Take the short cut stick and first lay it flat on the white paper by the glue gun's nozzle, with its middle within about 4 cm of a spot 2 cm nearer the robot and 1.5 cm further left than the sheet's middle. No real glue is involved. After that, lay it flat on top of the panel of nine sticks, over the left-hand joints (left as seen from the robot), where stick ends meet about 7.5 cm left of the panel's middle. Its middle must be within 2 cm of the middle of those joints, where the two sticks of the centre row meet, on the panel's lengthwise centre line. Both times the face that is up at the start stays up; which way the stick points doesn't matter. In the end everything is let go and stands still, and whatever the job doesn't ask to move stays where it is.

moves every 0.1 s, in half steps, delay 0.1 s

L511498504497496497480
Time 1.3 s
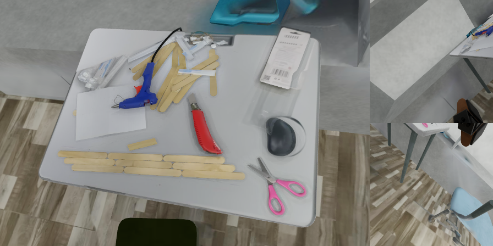C564 R572653209518561577403499524150e553646119 L313655290517539590598500482151e259637224

L522498507495490495480
L527496510495490495500e489496494
L527496510496490493500e477490491
L524500505495492495500
L519500504495494495500
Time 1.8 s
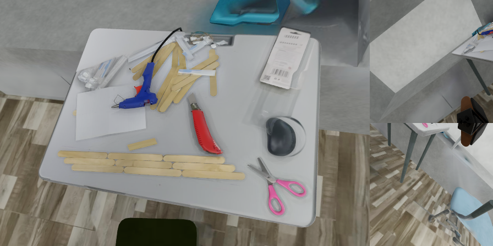C564 R572653209518561577403499524150e553646119 L319655292511543590599494491132e258637223

L522498507497492495492
L524496509495490495492e497500495
L526496509494490493500e495498497
L524500507495490495500
L526498509495490495500
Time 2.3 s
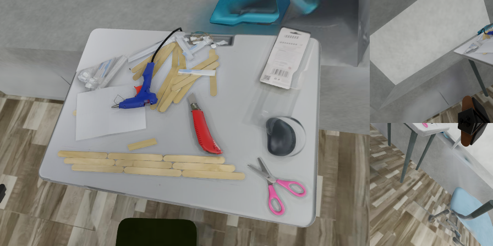C564 R572653209518561577403499524150e553646119 L325654294505547588599488500124e260638223

L522496507497494495500
L522498507497492495492
L524498509495490495492
L526496509496490493500
L528496508496490493500
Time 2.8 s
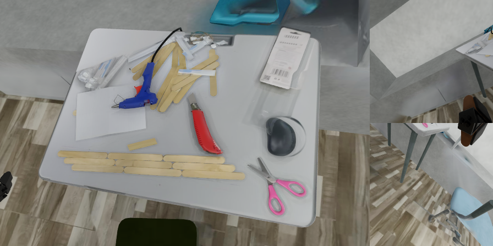C564 R572653209518561577403499524150e553646119 L331654296501550587598484508116e264641223

L528498508494490493500
L522498507495492495500
L520498506497492497492
L524498507497492495492
L526498507494492493500
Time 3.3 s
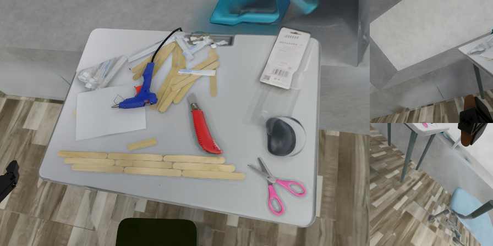C564 R572653209518561577403499524150e553646119 L338653299495554584596479519109e270643222

L528498508494490493500
L528498508494490493500
L522498507497492495500
L522498507497492495491
L524498507495490495491
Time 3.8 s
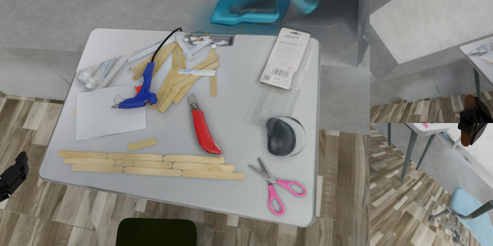C564 R572653209518561577403499524150e553646119 L344653301491558581592474529104e276646221

L526498507495490495500e538510496
L528498508494490493500e542510495
L529496510496490493500
L522498505497492495500
L522498505495492495492
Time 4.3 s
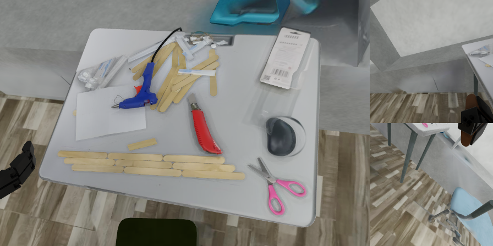C564 R572653209518561577403499524150e553646119 L351652303487563577588471539100e285648219

L526498507495490495492
L528498506496490493500
L526500509496490493500
L526500509494490493500
L522498505495494495500
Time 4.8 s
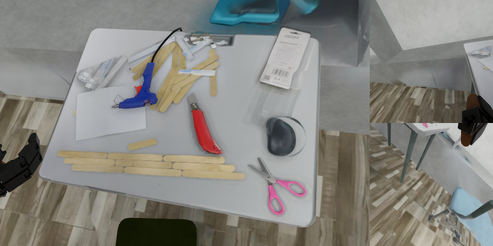C564 R572653209518561577403499524150e553646119 L358652305484567572582468548092e292650217

L522498505495494497492
L526498507495490495492e541504489
L528498506496490493500e546504486
L528498508496490493500
L528500506494490493500
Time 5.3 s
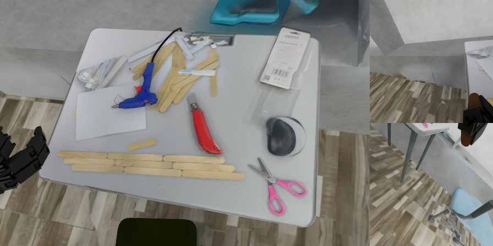C564 R572653209518561577403499524150e553646119 L364652307481571567575467556084e300650215

L522498505495492495500
L522498505495492495492
L526500507497490495492
L528500506497490495500
L530498506494490493500
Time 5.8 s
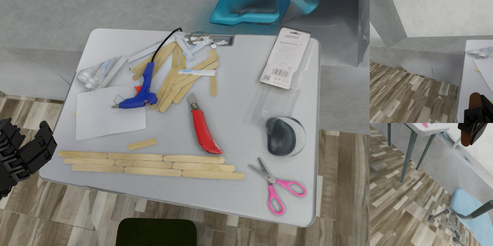C564 R572653209518561577403499524150e553646119 L370652309479575562568466565076e308650213

L528498506494490493500
L522500505495492495500
L522500505495492495492
L526500507496490493492e508498492
L528500504496492493500e503500493
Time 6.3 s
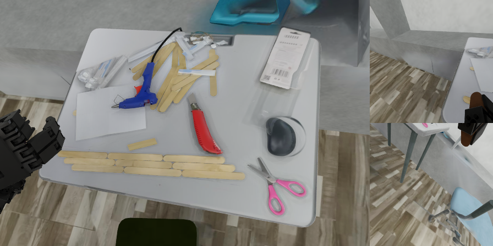C564 R572653209518561577403499524150e553646119 L377652311478580556560465572069e316649210

L528502504495492495500
L528500506495490495500
L524498505495492495500e500500500
L524498505495492495491e490500502
L526502505497492495491
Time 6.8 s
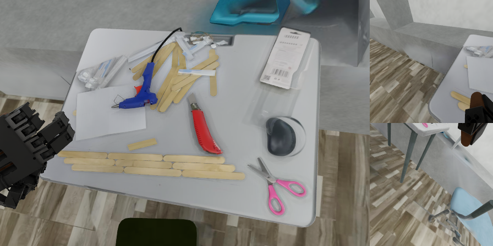C564 R572653209518561577403499524150e553646119 L383653312478583551552466579069e318649209

L528500504496490493500
L528500506494490493500
L528500506495490495500e495498507
L524500505495492495500e478502513
L521502504497494497492
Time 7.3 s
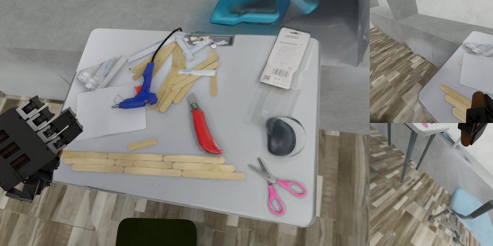C564 R572653209518561577403499524150e553646119 L391653314478587544541468585060e321647207

L526500505497490495492
L529500504494490493500e507496505
L528500506494490493500e497498513
L526500509497492497500
L523500503497494497500
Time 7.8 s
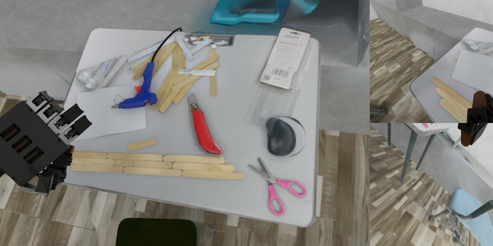C564 R572653209518561577403499524150e553646119 L397654316479590538531469590053e323646208

L523500503495492495492
L526502505494490493492e504496509
L528500506494490493500e497496515
L526500507497490495500
L528500506497490495500
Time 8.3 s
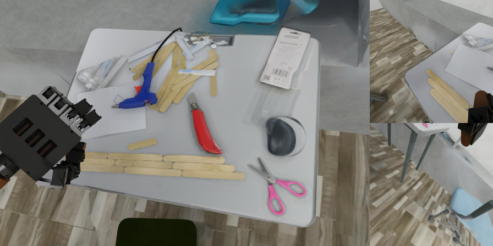C564 R572653209518561577403499524150e553646119 L403654317481593532523473593045e327645209

L523502503495494495500
L523500503495492495491e510494508
L526500505497490495491e514492507
L526498507497492497500
L526502505494492493500
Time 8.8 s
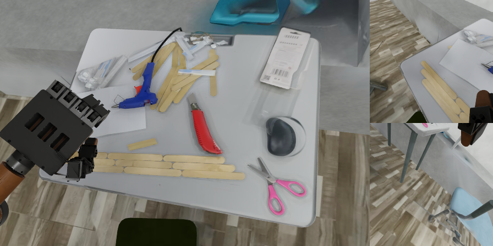C564 R572653209518561577403499524150e553646119 L410655319483595526512476596036e333642209

L521500504497492495500e515490505
L521500502497492497500
L515498505497494497500
L515500503497496497492
L515500503497496497492
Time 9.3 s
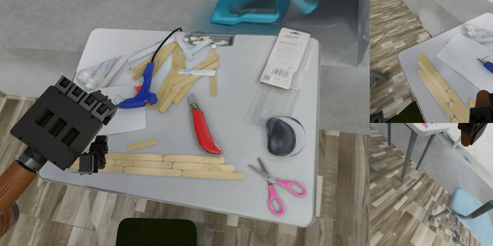C564 R572653209518561577403499524150e553646119 L415656320485597521504479598033e339638209

L515500501497496497500
L513500501499496496500
L511500502498496498500
L509500502498496498500
L511498502e505496505
